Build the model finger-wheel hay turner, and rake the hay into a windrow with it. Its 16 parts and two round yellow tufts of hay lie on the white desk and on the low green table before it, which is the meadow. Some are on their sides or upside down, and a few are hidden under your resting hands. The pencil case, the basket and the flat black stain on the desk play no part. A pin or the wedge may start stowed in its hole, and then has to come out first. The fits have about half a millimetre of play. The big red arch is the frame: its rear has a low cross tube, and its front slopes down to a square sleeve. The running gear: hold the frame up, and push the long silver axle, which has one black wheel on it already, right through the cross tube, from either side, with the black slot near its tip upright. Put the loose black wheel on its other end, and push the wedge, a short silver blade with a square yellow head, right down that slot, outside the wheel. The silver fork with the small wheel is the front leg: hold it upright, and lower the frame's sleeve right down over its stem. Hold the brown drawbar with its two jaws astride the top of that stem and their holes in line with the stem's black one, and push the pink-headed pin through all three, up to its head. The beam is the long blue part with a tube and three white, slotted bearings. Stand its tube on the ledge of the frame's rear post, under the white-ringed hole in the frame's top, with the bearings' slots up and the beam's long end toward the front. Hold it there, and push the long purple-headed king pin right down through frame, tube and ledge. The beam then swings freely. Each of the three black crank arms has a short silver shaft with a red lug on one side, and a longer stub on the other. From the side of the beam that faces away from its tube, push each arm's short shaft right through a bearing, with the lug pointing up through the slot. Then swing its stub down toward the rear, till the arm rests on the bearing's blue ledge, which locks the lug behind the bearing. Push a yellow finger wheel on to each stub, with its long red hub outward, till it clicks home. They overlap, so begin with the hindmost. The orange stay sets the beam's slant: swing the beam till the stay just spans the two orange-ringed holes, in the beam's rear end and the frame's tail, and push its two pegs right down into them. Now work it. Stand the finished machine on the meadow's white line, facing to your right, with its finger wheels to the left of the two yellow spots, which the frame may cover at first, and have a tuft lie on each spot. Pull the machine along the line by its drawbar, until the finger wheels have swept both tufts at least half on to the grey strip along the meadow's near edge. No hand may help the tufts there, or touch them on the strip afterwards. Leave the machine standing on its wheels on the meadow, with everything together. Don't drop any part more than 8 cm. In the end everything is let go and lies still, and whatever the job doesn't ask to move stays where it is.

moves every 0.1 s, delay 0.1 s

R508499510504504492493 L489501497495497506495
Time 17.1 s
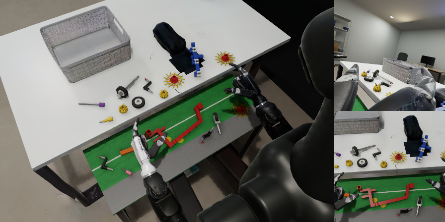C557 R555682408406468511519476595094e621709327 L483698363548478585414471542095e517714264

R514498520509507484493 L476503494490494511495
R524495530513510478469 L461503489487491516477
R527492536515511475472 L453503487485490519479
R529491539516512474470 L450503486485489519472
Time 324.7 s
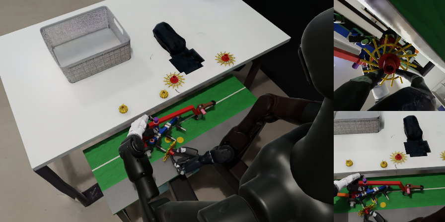C557 R501740354416504554460562433015e586682371 L486729381567570524467499594019e490704289

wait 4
Re512509497
Re521517494
R505505501
R507508502
hold
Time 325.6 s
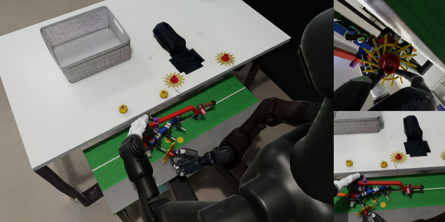C557 R501740353416504554460561432015e588685370 L486729381567570524467499594019e490704289

R499498501
R499498501
hold
hold
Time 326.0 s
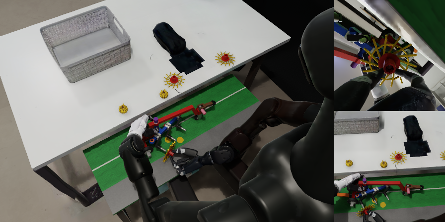C557 R501740354416504554460562432015e589685370 L486729381567570524467499594019e490704289

hold
hold
hold
R497499499499500499490
R495498497497501496490
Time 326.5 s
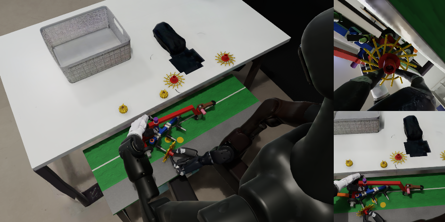C557 R501740354416504554460562432015e589685370 L486729381567570524467499594019e490704289

R495498497498501497490
R497499498e484488504
R496499500e481486504
R492497501
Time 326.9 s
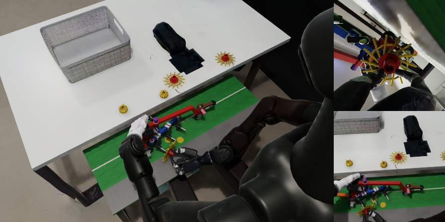C557 R500740354417508555461561431015e587683371 L486729381567570524467499594019e490704289

R491498502
R492499502
R492500502e484490499
R493500502e483489500
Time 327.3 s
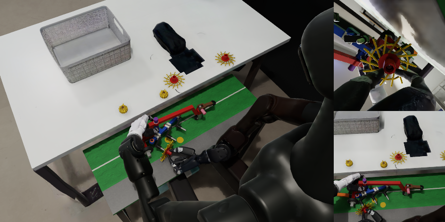C557 R499740355417508555461561431015e583681371 L486729381567570524467499594019e490704289

R492497502
R496498501
R498499499
hold
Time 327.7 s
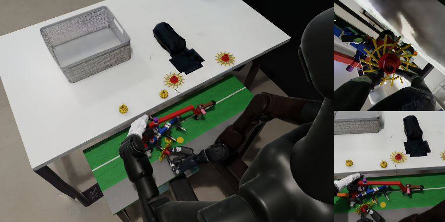C557 R497740355416508554461562432015e580679371 L486729381567570524467499594019e490704289

R497499502500498501490
R494500504501497502490
R493500505
R493500505
R493500504
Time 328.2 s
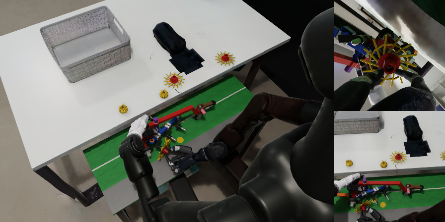C557 R495740356415506552462561431015e579679370 L486729381567570524467499594019e490704289

R492501505
R493500505
R493500505
R495500503
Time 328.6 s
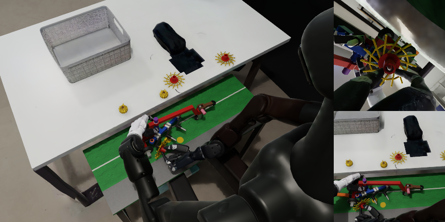C557 R493740358415506552462561431015e578679369 L486729381567570525467498594019e490704289

R495500504
R494501506
R495501506
R498500506 L503500500
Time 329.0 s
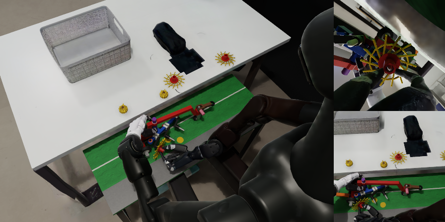C557 R491740358414506551463561430015e577679368 L484729380566571525466498594019e490704289

R499500505 L505500500
R499501506 L505500500
R499501505 L505500500
R500501506 L504500500
R500501506 L504500500
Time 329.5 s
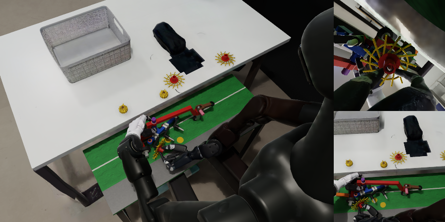C557 R491740358414506551463561430015e577679368 L484729380566571526465498594019e490704289

R500501506 L503501500
R499500505 L503501500
R499500505 L503500500
R500501506 L503500500
R500501506 L503501499
R499500506 L503501499
R499500505 L503501500
R500501506 L503501499
R500501506 L503501499
R499501506501502500523 L503501499
R499500505501502500523 L502501499
R500501506501502499514 L502500500
R499499504500501500505 L497500499
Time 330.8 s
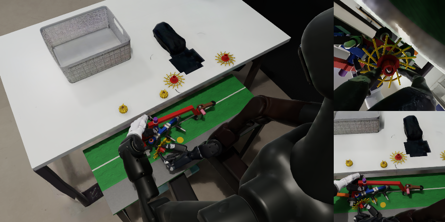C557 R491740358414506551463561430027e576679368 L486729381567570524467499594019e490704289

R499498503 L497501499
R499498502 L497501499
R499498502 L497501499
R498498502 L497500500
R498498501 L497500500
R499498501 L498500500
L498500500
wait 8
R507500497
R514499493
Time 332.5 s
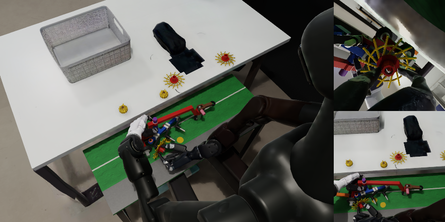C557 R490739359415505553461561431027e577679368 L485729380567570525466499594019e490704289

R519502489
R522505485
R528497493497502499500
R533488503495505500500
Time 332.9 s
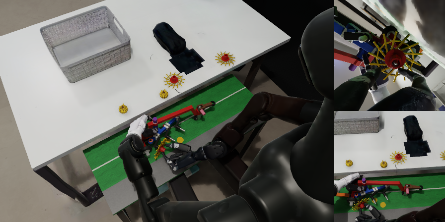C557 R495737358416503555458561432027e580678372 L485729380567570525466499594019e490704289

R541481517493510501500e525485528
R548476529491515502500e532483530
R549476536490517503500
R549478542489519504500
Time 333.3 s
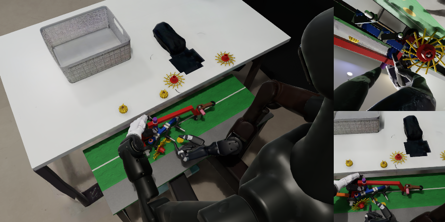C557 R509726365427505568443551435027e589673381 L485729380567570525466499594019e490704289

R549483546488520504500
R548487548487521504500
R546490549487522504500
R545491549487523504500
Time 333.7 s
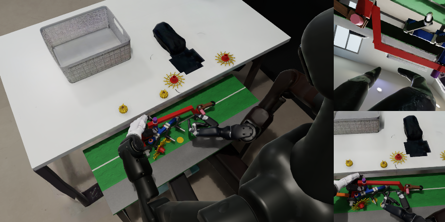C557 R524715385450510586421535450027e605669388 L485729380567570525466499594019e490704289

R542493550486523505500e547503501
R539494550486523506500e545506497
R543503549485524504500
R540505548484524504500
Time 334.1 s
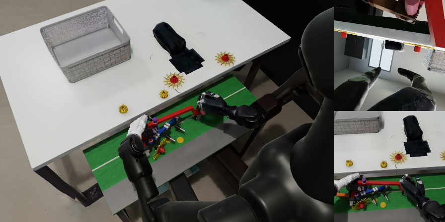C557 R537708408481523595404517477027e618668390 L485729380567570525466499594019e490704289

R533499550486524506500e521504496
R529497552487524507500e515507494
R529508548485523506500
R527513547485523505500
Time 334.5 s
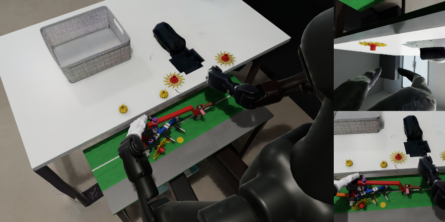C557 R550704432513542590401504512027e624667390 L485729380567570525466499594019e490704289

R521507550487524507500
R515504550488524508500e479507498
R508508546488522508500e468509496
R504521538486520507500
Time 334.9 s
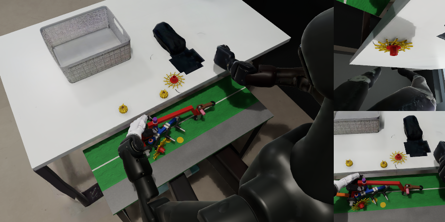C557 R562704456538560570413498549027e620667390 L485729380567570525466499594019e490704289

R500526525490512504500
R496522516495505502500
R492515504
R491509497
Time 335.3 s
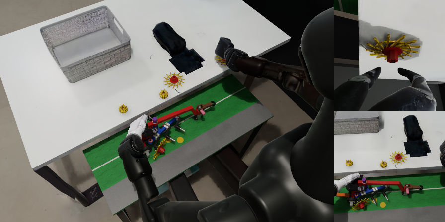C557 R567711467547570554424501565027e610667390 L485729380567570525466499594019e490704289

R490506495499497501500
R492505495500497501500
R494506495500497500500
R495506495499497499500
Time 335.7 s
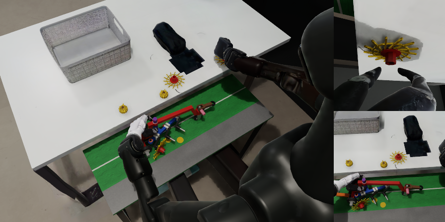C557 R566712467546570554424500565028e608667390 L485729380567570525466499594019e490704289

R496505496
R497503498
R499502498
hold
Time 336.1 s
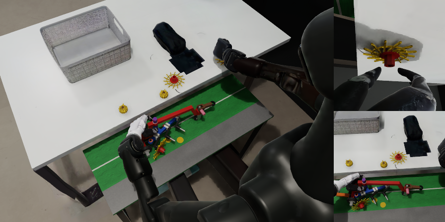C557 R564712467546570555423501564028e608667390 L485729380567570525466499594019e490704289

hold
hold
hold
R502505503
R503508505
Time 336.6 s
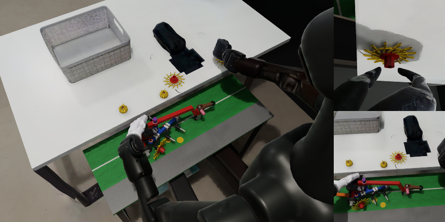C557 R564713467545570555423501563028e608668390 L485729380567570525466499594019e490704289

R503509505500501500500
R500508503
R499505501
R499504502
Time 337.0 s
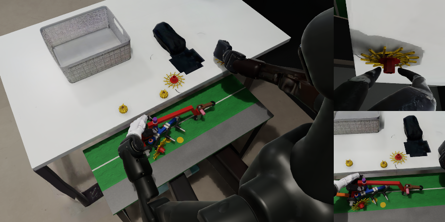C557 R566716468546570554423501564028e606668389 L485729380567570525466499594019e490704289

R501504504e494505496
R502505504e494506496
R500507500
R499505498500500500470
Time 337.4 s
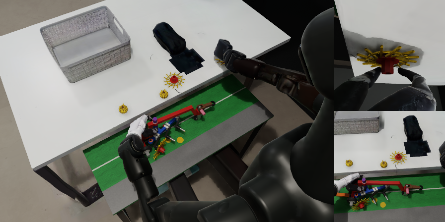C557 R567718470546570554423501564028e605669388 L485729380567570525466499594019e490704289

R499501499500500500470
R499500500500500500485
R499499500500500500485
R499499500500500500485
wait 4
R500492500
R500485500
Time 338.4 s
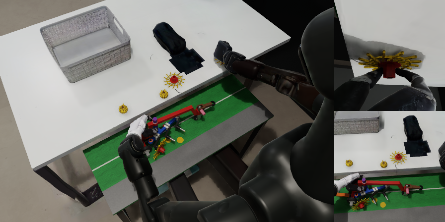C557 R566718469546570554423501564019e604670388 L485729380567570525466499594019e490704289

R501481501
R504478504
R504485504
R503492503
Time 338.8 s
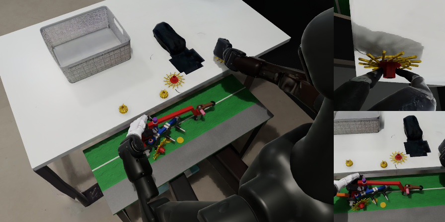C557 R565713469546571554423502563019e606668389 L485729380567570525466499594019e490704289

R503498502
R502499501
R502499501
R502499501
R502499501
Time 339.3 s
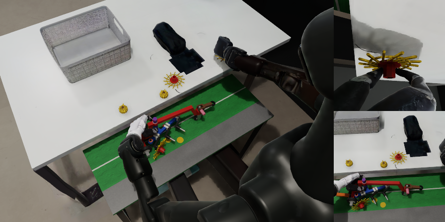C557 R566711469546570554423501564019e607668389 L485729380567570525466499594019e490704289

hold
hold
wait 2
R497495494496497508490
R494491488492493515490
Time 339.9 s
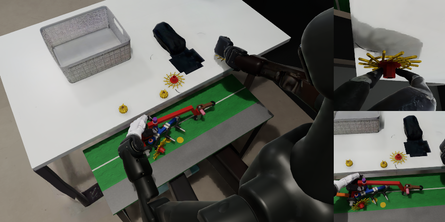C557 R565711468544572553422500563019e609668390 L485729380567570525466499594019e490704289

R498489483489490518490
R501491478487488520490
R503494476486489520490
R503498474485490520490
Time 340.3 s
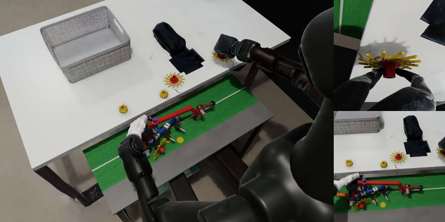C557 R559706460511590543415486551019e620668390 L485729380567570525466499594019e490704289

R501501472484492520490
R499503470483493521490
R497504469482493521490
R496506468481494520490e520505492
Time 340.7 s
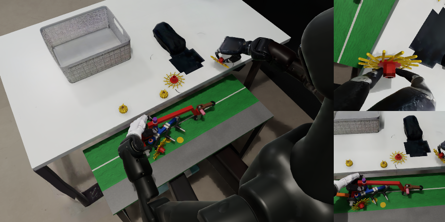C557 R555703448476595520416470545019e630670387 L485729380567570525466499594019e490704289

R494507468481497520490e517506492
R497505471481499519490
R495505470479500520490
R492508467478500520490
